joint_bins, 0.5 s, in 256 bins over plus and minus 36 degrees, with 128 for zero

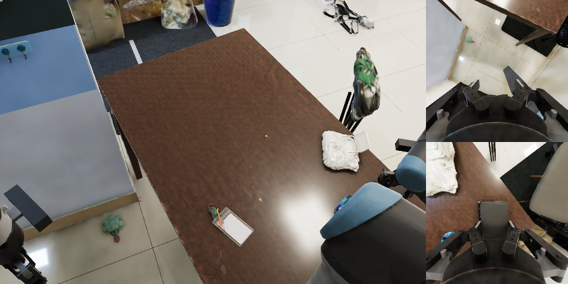R joints -224 -47 76 -119 -90 -31, 616 -661 45, -1 0 -100, -23 -97 0, 62. L joints -204 -117 117 -89 -90 17, 324 254 301, -2 2 -100, -65 -76 0, 85. Camera 103 -97 967, 61 -1 -79, -2 -100 0

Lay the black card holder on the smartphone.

128 127 133 124 128 128 65 128 128 128 128 128 128 255
